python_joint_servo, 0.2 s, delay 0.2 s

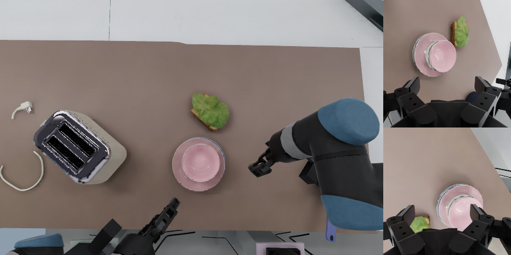R joints -176 -87 80 -73 -79 134, 455 -194 277, -18 17 -97, -74 63 25, 84. L joints -257 -113 127 -135 -68 241, 316 59 332, 47 -37 -80, 60 -53 60, 85. Camera 441 5 875, 15 -1 -99, 2 -100 1
right.servo_j([-3.064, -1.516, 1.398, -1.282, -1.384, 2.340])
right.gripper.move(0.084)
left.servo_j([-4.481, -1.980, 2.225, -2.348, -1.190, 4.201])
left.gripper.move(0.085)

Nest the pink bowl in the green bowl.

right.servo_j([-3.065, -1.520, 1.394, -1.282, -1.386, 2.339])
right.gripper.move(0.085)
